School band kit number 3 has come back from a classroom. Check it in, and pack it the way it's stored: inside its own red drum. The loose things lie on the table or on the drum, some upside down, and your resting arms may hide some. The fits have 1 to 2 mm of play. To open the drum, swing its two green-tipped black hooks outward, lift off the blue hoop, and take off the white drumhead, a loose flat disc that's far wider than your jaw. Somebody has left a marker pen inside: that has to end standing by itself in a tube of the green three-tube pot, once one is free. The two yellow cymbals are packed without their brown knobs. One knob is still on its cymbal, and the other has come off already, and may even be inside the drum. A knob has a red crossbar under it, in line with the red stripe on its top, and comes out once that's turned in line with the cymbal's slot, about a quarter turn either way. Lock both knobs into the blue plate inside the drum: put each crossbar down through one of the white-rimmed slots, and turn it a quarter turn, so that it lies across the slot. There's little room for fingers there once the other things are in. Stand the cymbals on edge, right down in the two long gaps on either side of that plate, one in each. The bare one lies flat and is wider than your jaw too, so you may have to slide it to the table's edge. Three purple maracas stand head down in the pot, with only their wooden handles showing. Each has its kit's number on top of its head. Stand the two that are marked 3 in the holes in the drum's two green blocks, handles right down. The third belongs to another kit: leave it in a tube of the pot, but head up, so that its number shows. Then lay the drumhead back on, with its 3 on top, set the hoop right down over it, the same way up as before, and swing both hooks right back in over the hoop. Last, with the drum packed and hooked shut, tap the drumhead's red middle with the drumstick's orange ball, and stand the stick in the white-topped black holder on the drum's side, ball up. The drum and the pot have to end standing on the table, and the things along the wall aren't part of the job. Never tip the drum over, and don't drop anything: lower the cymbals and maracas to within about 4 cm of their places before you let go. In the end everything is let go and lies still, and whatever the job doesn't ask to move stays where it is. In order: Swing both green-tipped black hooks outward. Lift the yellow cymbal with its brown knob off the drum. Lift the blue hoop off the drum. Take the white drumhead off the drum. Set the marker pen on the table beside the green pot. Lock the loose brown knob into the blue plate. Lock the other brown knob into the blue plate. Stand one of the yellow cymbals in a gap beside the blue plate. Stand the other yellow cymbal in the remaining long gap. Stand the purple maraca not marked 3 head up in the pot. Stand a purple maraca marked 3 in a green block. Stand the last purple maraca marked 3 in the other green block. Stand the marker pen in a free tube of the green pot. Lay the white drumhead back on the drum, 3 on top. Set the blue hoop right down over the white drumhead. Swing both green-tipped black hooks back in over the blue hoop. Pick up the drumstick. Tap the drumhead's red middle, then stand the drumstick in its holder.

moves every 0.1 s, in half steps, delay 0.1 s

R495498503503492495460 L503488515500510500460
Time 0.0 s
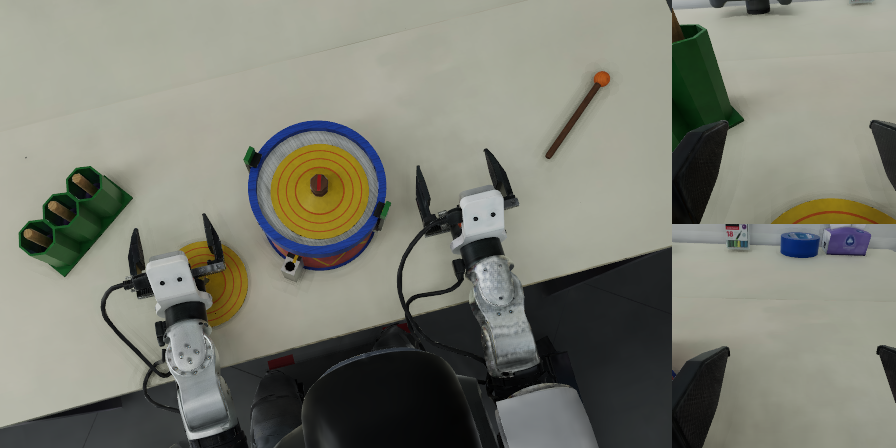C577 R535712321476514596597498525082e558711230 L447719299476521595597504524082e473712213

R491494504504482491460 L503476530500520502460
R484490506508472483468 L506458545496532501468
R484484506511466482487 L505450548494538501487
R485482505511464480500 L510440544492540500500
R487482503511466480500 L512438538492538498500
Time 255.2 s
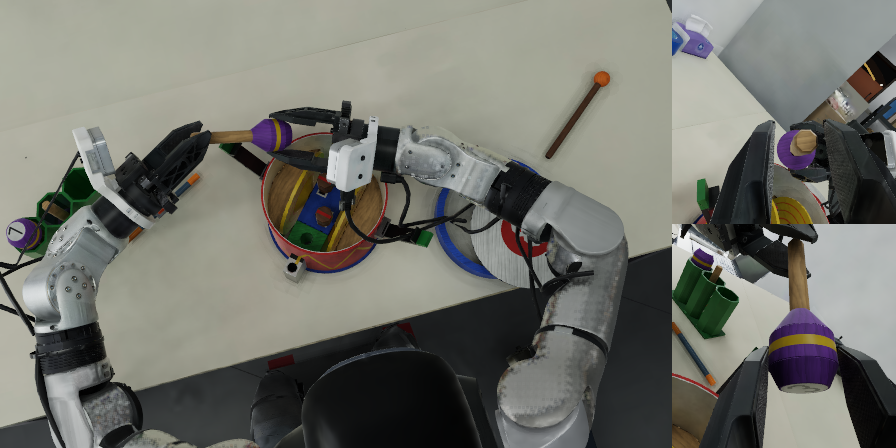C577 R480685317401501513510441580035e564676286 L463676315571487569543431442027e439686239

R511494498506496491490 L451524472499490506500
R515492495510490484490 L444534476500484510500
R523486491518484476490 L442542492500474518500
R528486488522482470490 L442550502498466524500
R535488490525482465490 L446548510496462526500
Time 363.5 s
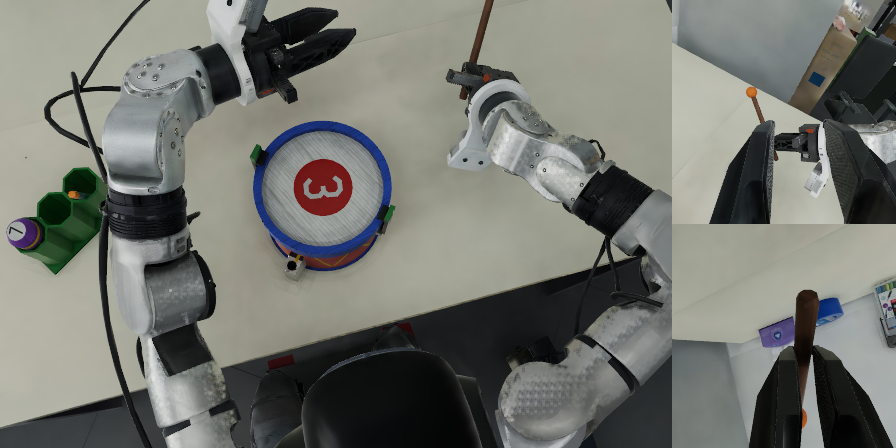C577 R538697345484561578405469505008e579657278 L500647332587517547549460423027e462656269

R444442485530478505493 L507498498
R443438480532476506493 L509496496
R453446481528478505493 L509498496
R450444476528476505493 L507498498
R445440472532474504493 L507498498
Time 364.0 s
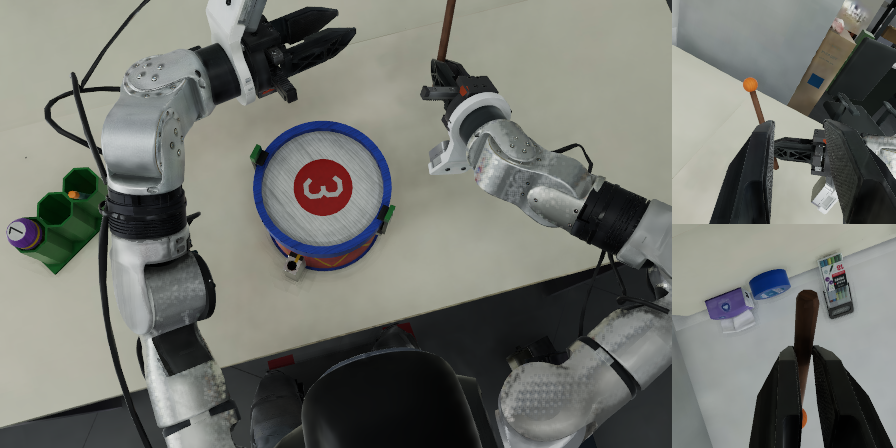C577 R527687341469545584407467484008e580656276 L500647331587516547549460422027e462656269

R454450477528480503493e502510499
R452448470530478505493e504512499
R453448466532476506493
R458452469528478505493
R463460473526480504493
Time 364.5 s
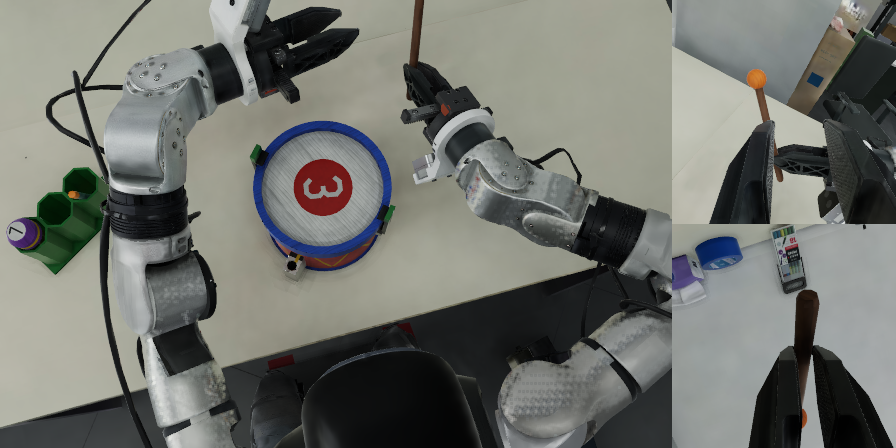C577 R518678335455528585412469464008e581657275 L501647331587516546549461422027e462656269

R469468474522482503492
R470470472522484503492
R475474475520486503492
R481482483514490501492
R483486486512490501492
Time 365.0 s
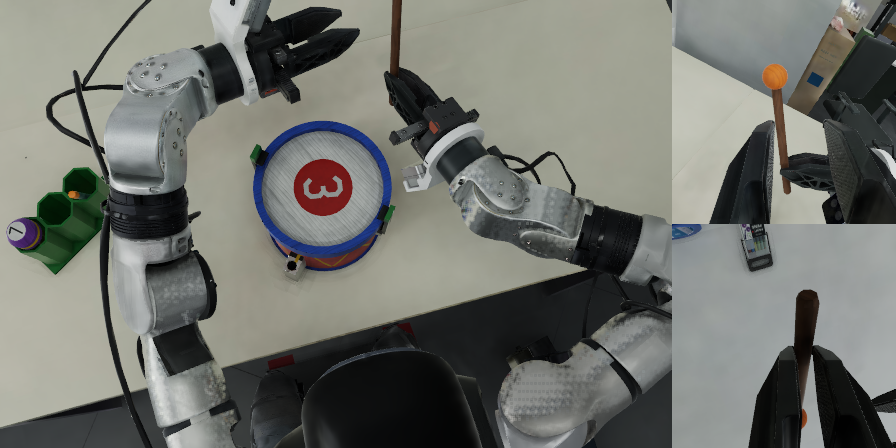C577 R513672331446516583417472451008e581658275 L501647331587517546549461422027e462656269

R485488486510490502492
R483486484512490503492
R484488482512490503492
R484486482512490501492
R485490484510492500492
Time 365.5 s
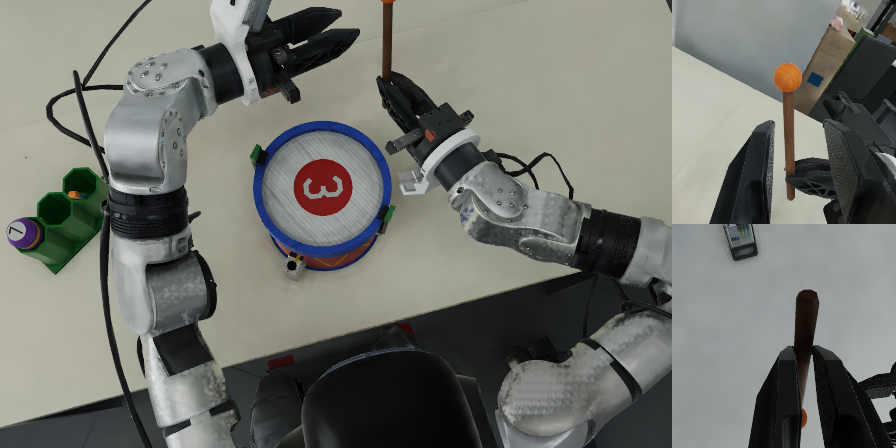C577 R511670329442510581420475446008e582658275 L501647331587517546549461422027e462656269

R488492489506494499492
R492494492504496501492
R495498495
R495498495
R495498495
R495498495
R495496497
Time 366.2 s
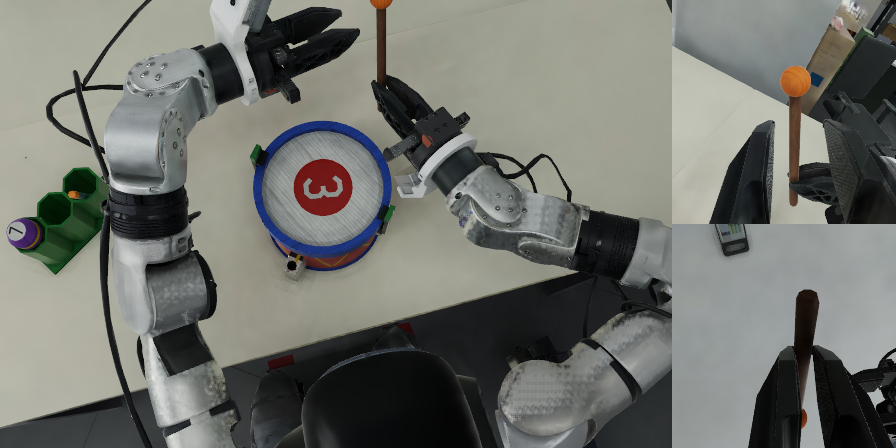C577 R509669327440508580421476443008e582658275 L501647331587517546549461422027e462656269

R496496499
R498498500
hold
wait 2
L507504504
L513508507
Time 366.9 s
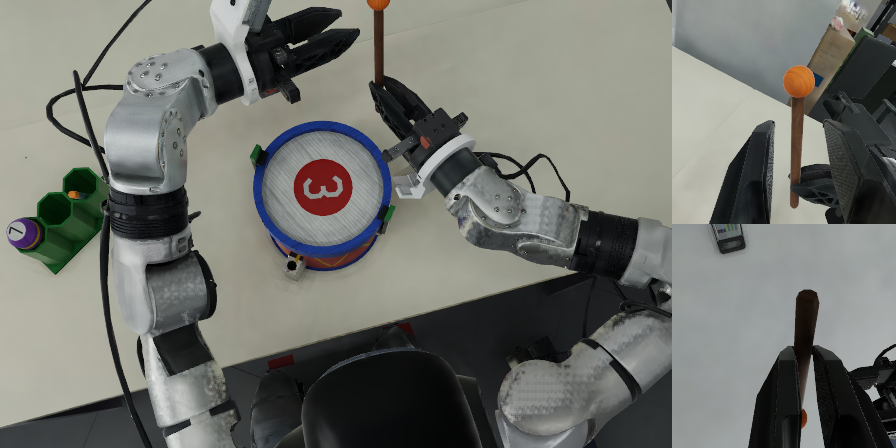C577 R509669327439507579422476442008e581658275 L501647331587517546549461422027e462656269

L520510511
L520510513
L514508512
L510506511
L510504511
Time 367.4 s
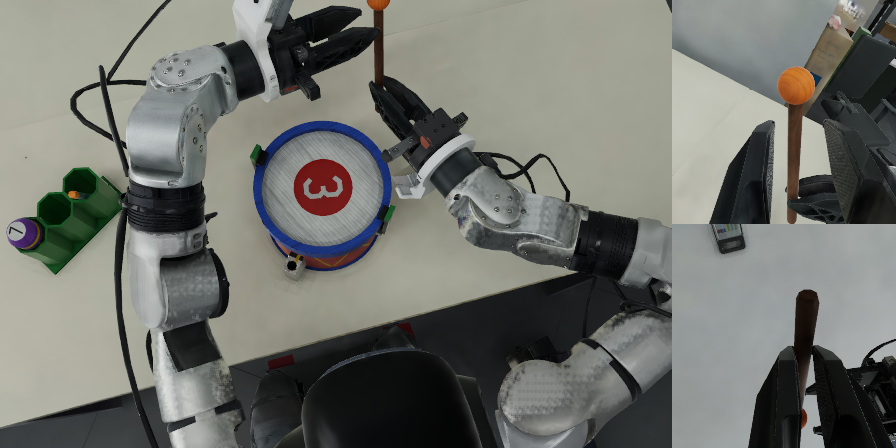C577 R509669327439507579422476442008e581658275 L506648333588516545548460422027e465657270

L512506511
L506506510
L505506512
L508506510
L506506508
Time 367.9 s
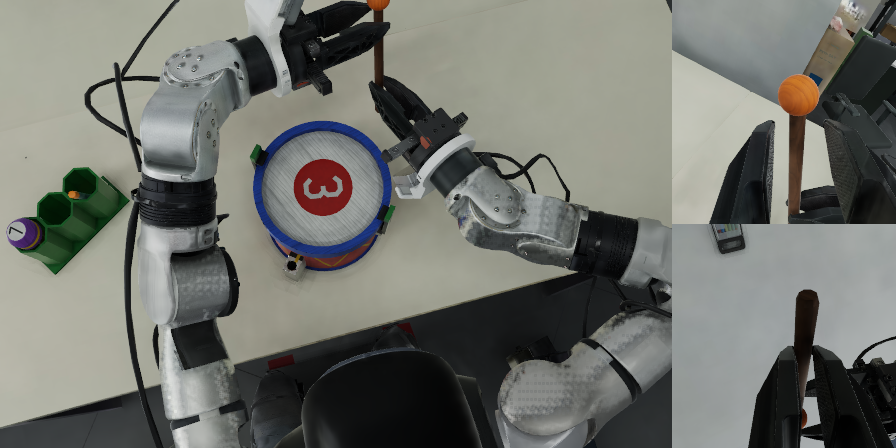C577 R509669327439507579422476442008e581658275 L509649334588516545548460422027e467656271

L501504506
L497504505
L497504503
L498502501
L498504501502498500472
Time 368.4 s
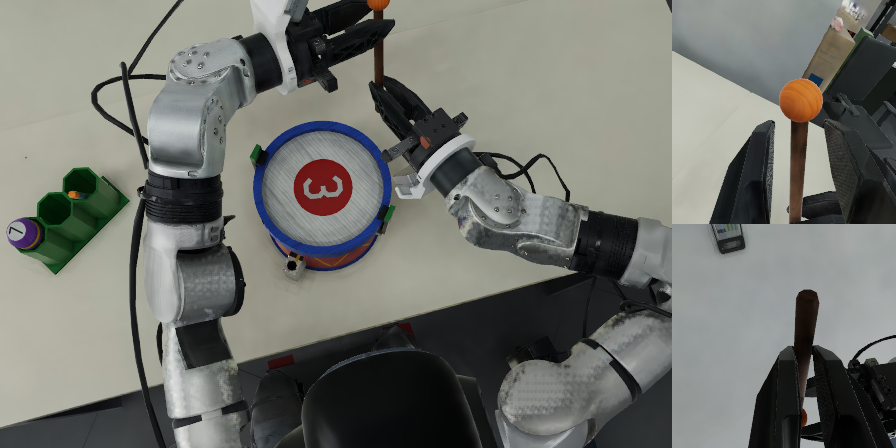C577 R509669327439507579422476442008e581658275 L509649335587516546548460422027e468655271

L498504501502498500472
L498500501502500499485
L500498500499502498492
L500498500499500498492
L500500500500500500492
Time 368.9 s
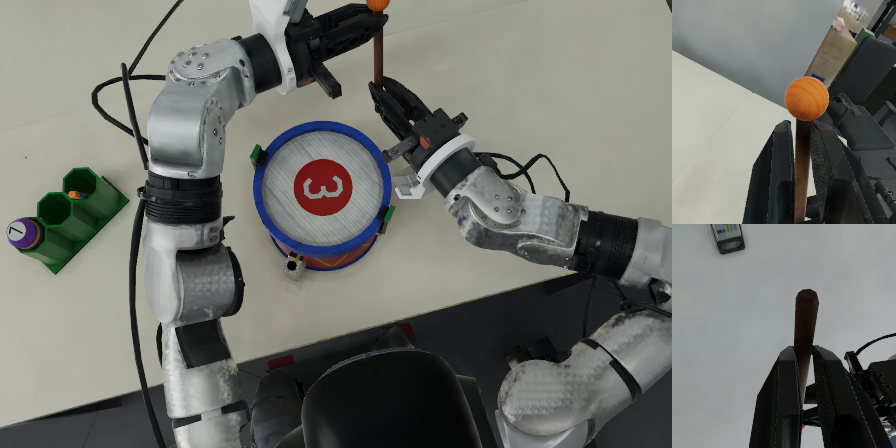C577 R509669327439507579422476442008e581658275 L509650335587516546548461422008e468656271

hold
hold
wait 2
R502500500500500500519
R500500500500500500519
R500500500500500500514
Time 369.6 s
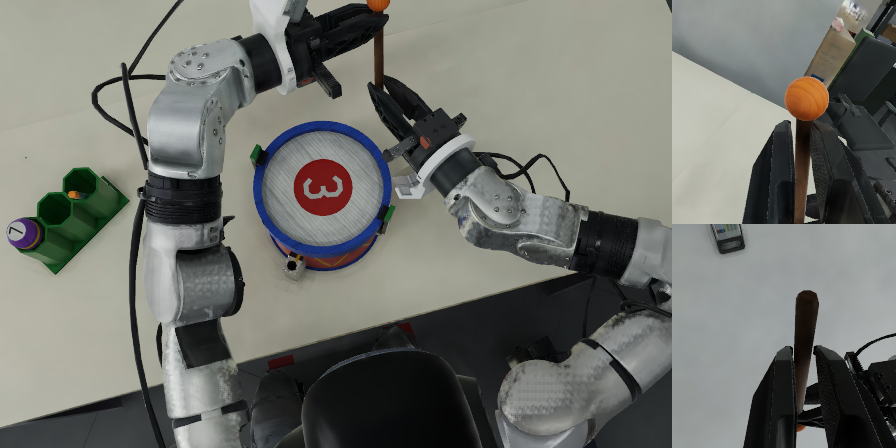C577 R509669327439507579422476442017e581658275 L509649335587516546548461422009e468656271

hold
hold
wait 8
R510502484
R520502468 L500500498501500502492
R519508447495492503500 L498504493507504506492
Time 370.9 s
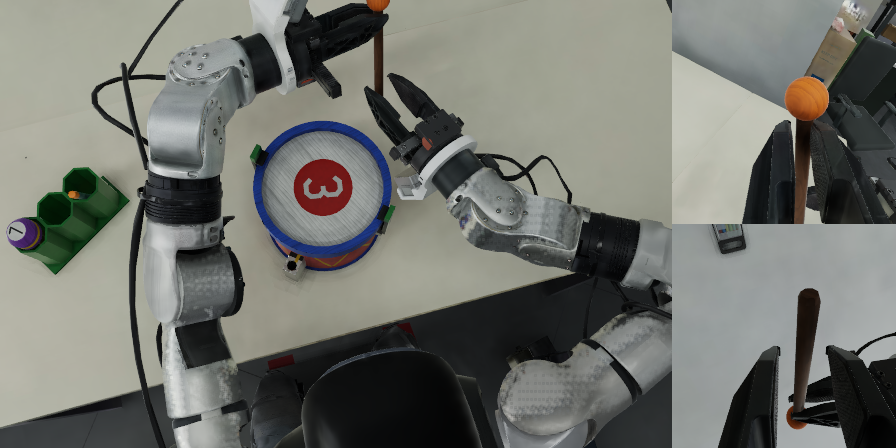C577 R510669326440508579422476443025e582658274 L509650335587516546549461422009e467656271

R507516436490486506500 L497508489514506512492
R488528431479476509500 L492516484522510520492
R475536432472472512500 L493520478528514527492
R472538436467470510500 L493522476534516531492
R476540439465470510500 L494526474535516533492
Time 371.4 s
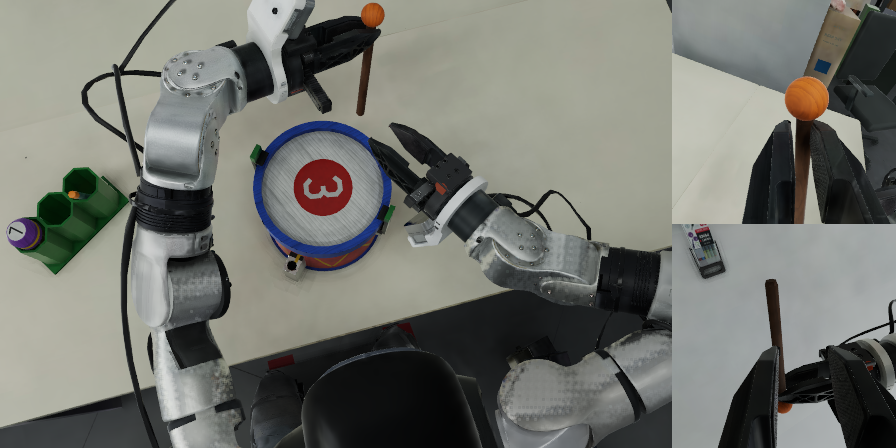C577 R509673313429512569432466435025e586656268 L507653332588521543547477415009e464659270

R481538442463470510500 L494526474535516533492
R485540443459470509500 L494526474533516533492
R490538446457472506500 L495528476533516533492
R492538449455472506500 L495530478533516533492
R496536450455474506500 L493530478533518535492
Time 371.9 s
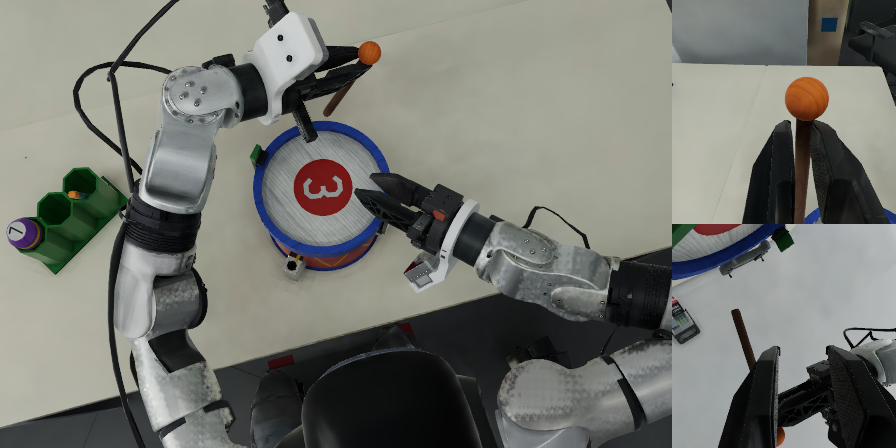C577 R506678300415521548450445434025e588653264 L506659327586533539539509408009e458664268

R499534454455476506500 L493530478531518534492
R502534459454478503500 L490530481531516534492
R504534460452478503500 L490532481531516534492
R507536463450482502500 L490530483531516534492
R508538465450486504500 L490530483531516534492
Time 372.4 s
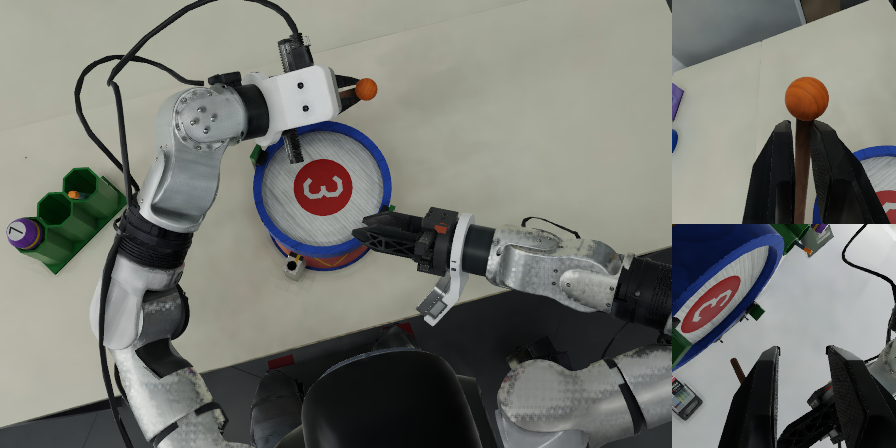C577 R505684290407528523464425445025e588652262 L505666322581547537520537409009e453666265

R510538467448490504500 L488530483529516534492
R511540470448492504500 L485532484529516534492
R513542472448496504500 L485532484529518534492
R514544477445500505500 L485530486529518534492
R515544481447506506500 L484530488529518534492
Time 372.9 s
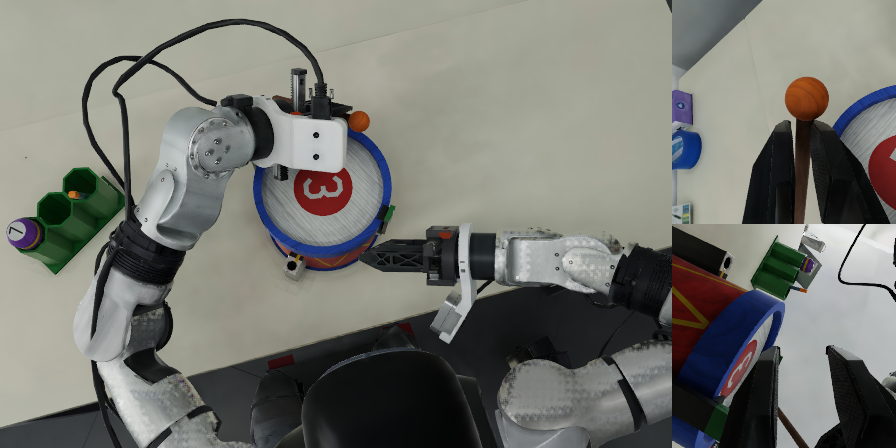C577 R507691284405530505470409471025e588654264 L503673317572559538496557418009e449667263

R516544485447508508500 L482530488529518534492
R517546488451514509500 L482530489529518534492
R516546492451516509500 L480528489529516534492
R515540495459518509500 L481526491529516534492
R513534499463518510500e505528497 L479528493529518534492
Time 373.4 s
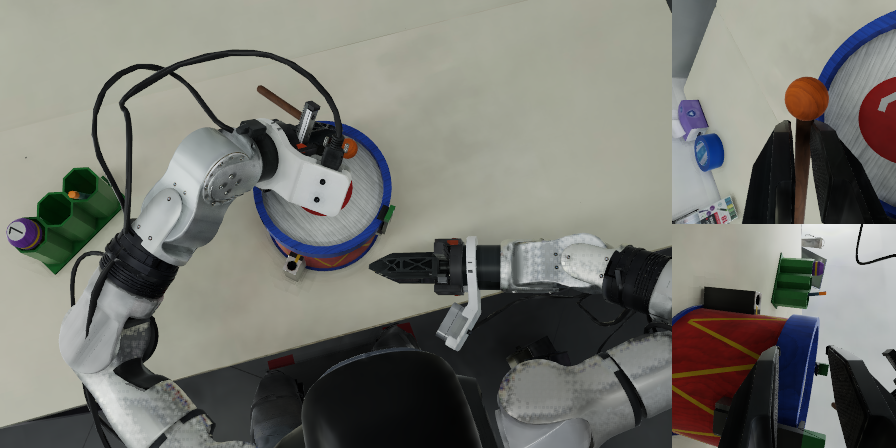C577 R509700282404526503474404504025e588658266 L500681313560569541468567433009e446667260

R509522498476512507500e505520495 L479528495527518533492
R504506501489508503500 L479526495526518531492
R500494502 L484516496520512521492
L486512499516510518492
R501500496494502501500 L485510501515508516492
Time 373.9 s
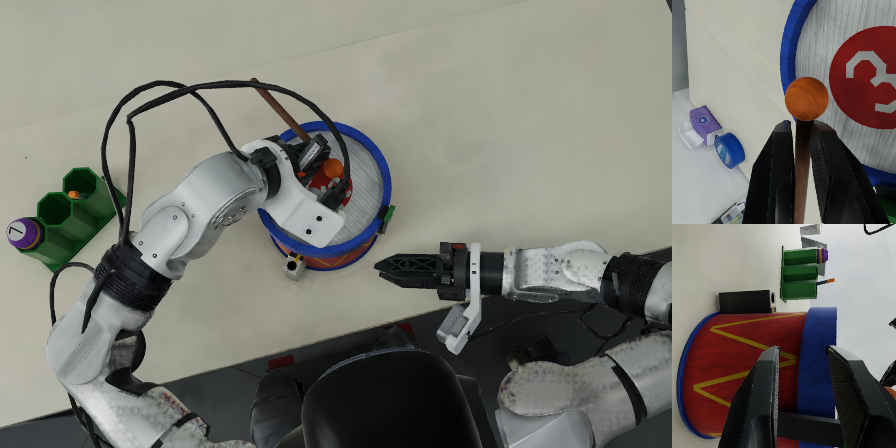C577 R511704283403524506477404516025e588661266 L497687311550574545445567451009e444667257

R501500496494502501500 L485510501515508516492
R501500496 L485508501513506513492
R501502496 L487506503514506512492
R501502496 L485508503514506512492
L487508503513506513492
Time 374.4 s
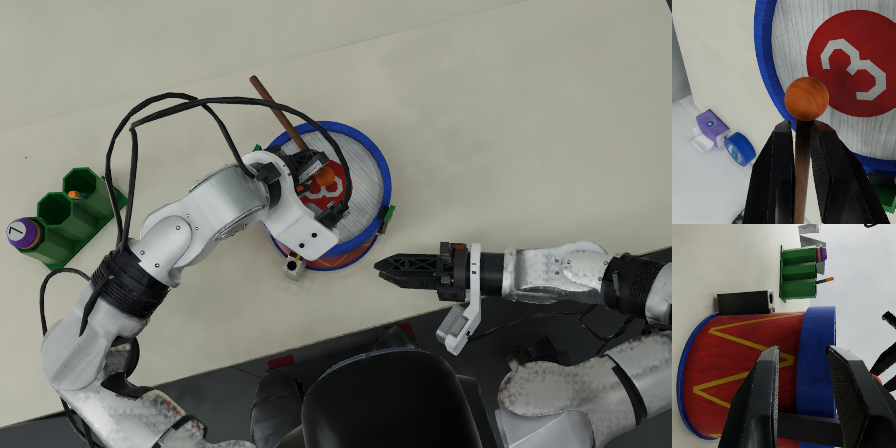C577 R511703282403524507478404518025e588661266 L495690310544576548434564461009e443667256

L489504503508504508492
L495498505
L495494505
L494494507
L494494507
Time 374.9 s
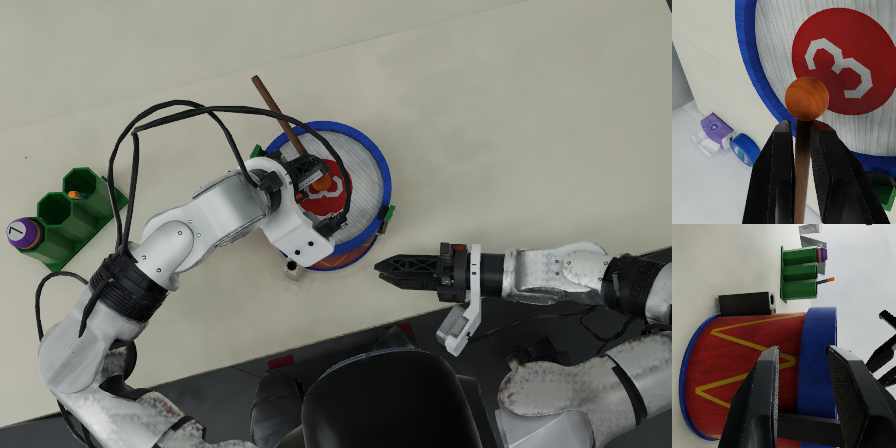C577 R511703282403524507477404518025e588661266 L494692309542576549429561466009e442667255

L494494507
L496494507
L497494505
L497496503
hold
hold
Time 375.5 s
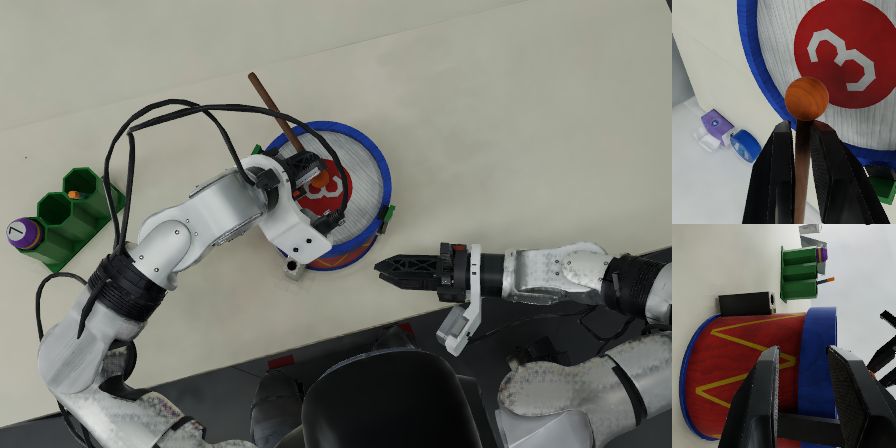C577 R511703282403524507477404518025e588661266 L494691310542575550429562466009e442667255

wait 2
L500510498507500506492
L502520499516500510492
L503524497518500512492
L503524497516500512492
L502520499510500509492
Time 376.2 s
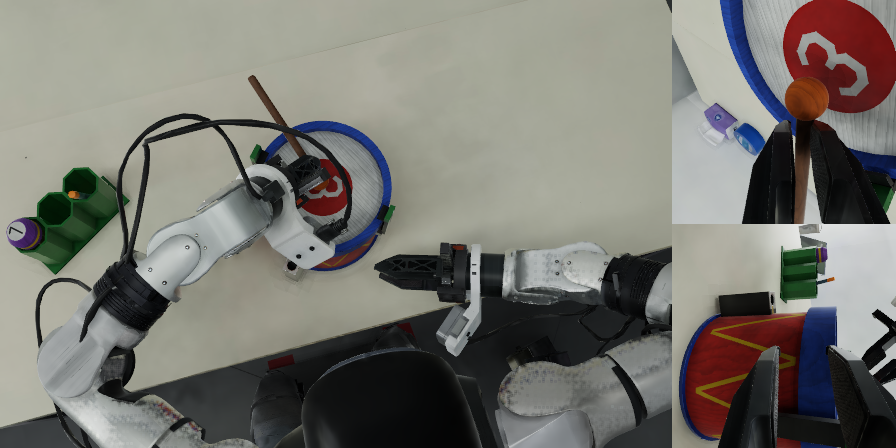C577 R511703282403524507477404518025e588661266 L494694309539573556427561470009e441669254

L502518499508500508492
L500518498505500505492
L503520497
L503520497501502502492
L504514499
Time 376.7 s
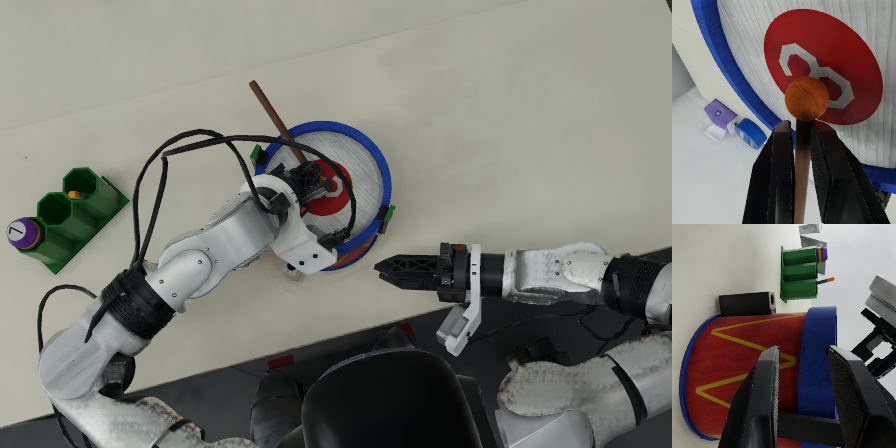C577 R511703282403524507477404518025e588661266 L493698309535572560425560473009e441671253

L505508497
L503508497
L503508497
L503508497
L503508497
L501508494
L501508496
L501506496
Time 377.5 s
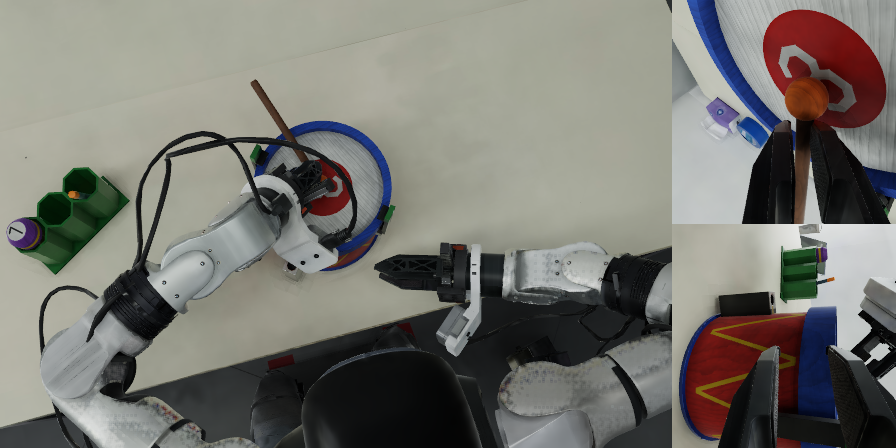C577 R511703282403524507477404518025e588661266 L494698310536571561425560474009e441671253

L501506496
L501506496
L501506496
L501506496
L501506496
L501506496
L501506496
L500504498
L500504498
L500504498
L500504498
L500504498
L500506498
L500508498
L500494498
L500480498
L498460491495498497492
L497442487492496492492
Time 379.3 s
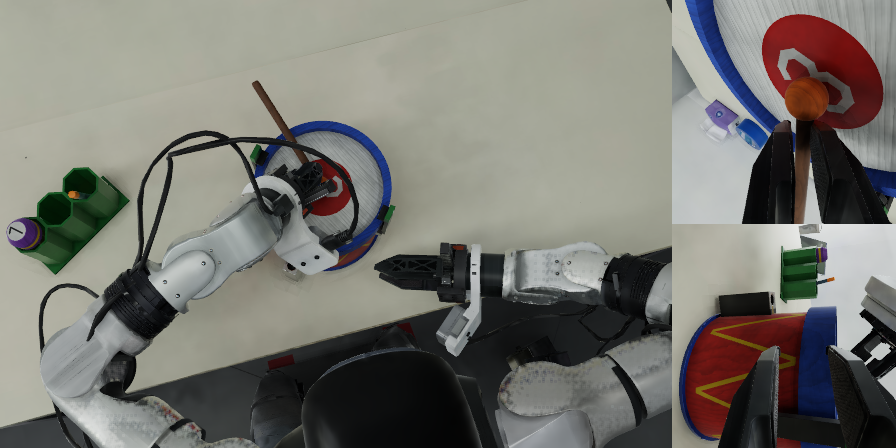C577 R511703282403524507477404518025e588661266 L494698309535573559423558473009e441670253

L496438481485492484492
L496446472477490478492
L492460465472486473492
L490464465471484468492
L490466465471482466492
